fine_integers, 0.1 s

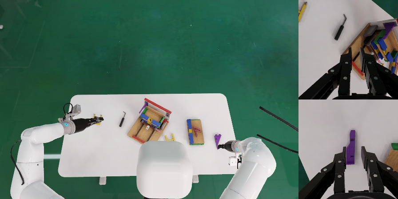R 464 -468 65, 28 5 -96, -13 99 1, 27. L 537 298 256, 50 -42 -76, 26 -76 59, 15. Camera 75 8 1393, 47 1 -88, 4 -100 1
46442,-46764,6487,-1889,28471,390,2655,53672,29767,25575,24552,5556,5695,1479

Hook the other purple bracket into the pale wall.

46772,-46771,5399,-1907,28482,370,2602,53746,29824,25643,24549,5541,5733,1553
